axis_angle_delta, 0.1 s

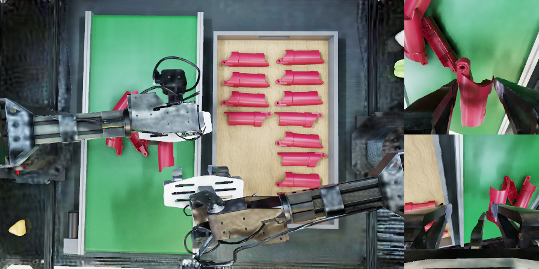R -49 31 177, 26 22 -94, -5 97 22, 58. L 33 101 135, -6 30 -95, 13 -94 -30, 39. Camera 10 -1 885, 3 3 -100, 2 -100 -3

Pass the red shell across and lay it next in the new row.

right position: -0.8 1.8 0.3; rotation: 0.11 -0.25 0.96 6.4; gripper: 5.9
left position: -0.4 -1.5 0.3; rotation: 0.70 0.37 0.61 6.0; gripper: 0.0
